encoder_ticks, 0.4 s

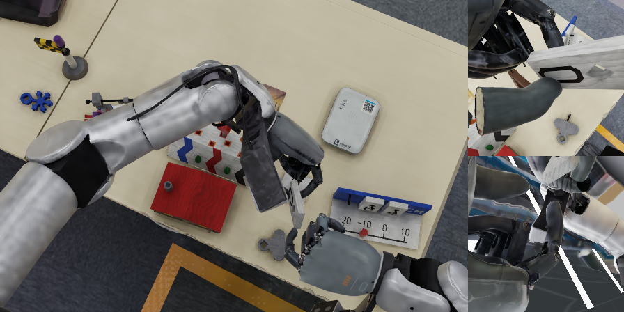R joints -59 -32 69 -106 75 -20 -29, 321 -30 322, 70 48 -53, -56 83 0, 21, tips -44 150 33, -12 171 84, -19 121 31, -40 123 35, -59 115 34. L joints -61 8 -52 -62 2 -64 -5, 370 13 262, -65 -22 -73, -46 88 15, 8, tips 45 -121 79, 40 -140 115, 16 -111 61, -1 -116 67, -23 -112 66. Camera 140 -5 1228, 25 13 -96, 47 -88 0
1374,1689,2828,845,2905,1821,1721,21,-44,150,33,-12,171,84,-19,121,31,-40,123,35,-59,115,34,1349,2134,1461,1340,2071,1324,1995,8,45,-121,79,40,-140,115,16,-111,61,-1,-116,67,-23,-112,66

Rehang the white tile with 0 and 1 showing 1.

1368,1715,2833,897,2914,1792,1709,24,-43,151,33,-12,170,84,-19,121,31,-40,123,35,-59,115,34,1349,2134,1461,1340,2071,1324,1995,0,45,-121,80,40,-140,115,16,-111,61,-1,-116,67,-23,-112,66
